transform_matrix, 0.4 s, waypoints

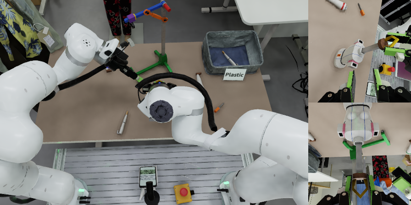R 382 -40 234, 69 -2 -73, 2 100 -1, 30. L 420 44 218, -29 -74 -60, -69 -27 67, 35. Camera -140 -8 1093, 45 -1 -89, -4 -100 -1
right matrix: -0.726 0.023 0.688 0.382 0.013 1.000 -0.020 -0.040 -0.688 -0.006 -0.726 0.234; gripper: 0.030
left matrix: 0.659 -0.693 -0.292 0.420 -0.612 -0.268 -0.744 0.044 0.437 0.669 -0.601 0.218; gripper: 0.035

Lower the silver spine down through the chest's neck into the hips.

right matrix: -0.723 0.021 0.690 0.382 0.013 1.000 -0.017 -0.040 -0.690 -0.003 -0.724 0.223; gripper: 0.000
left matrix: 0.659 -0.693 -0.292 0.420 -0.612 -0.268 -0.744 0.045 0.438 0.669 -0.601 0.218; gripper: 0.034
